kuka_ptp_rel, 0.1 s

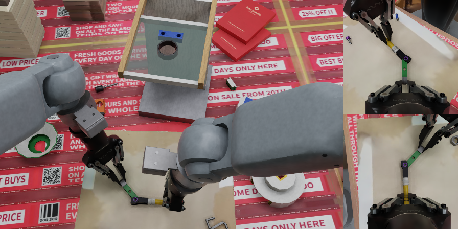R joints 62 74 -111 109 103 -30 -7, 390 10 11, 6 24 -97, 98 -21 1, 10. L joints -42 -60 95 -75 -37 -25 71, 449 105 15, -36 -28 -89, -58 81 -2, 12. Camera 126 24 840, 51 -6 -86, -11 -99 0

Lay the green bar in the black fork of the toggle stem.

R: GRIP(0.0)
L: PTP_REL {A1 -0.45, A2 1.34, A3 0.23, A4 -1.90, A5 -0.06, A6 2.25, A7 -1.36}
L: GRIP(0.0)
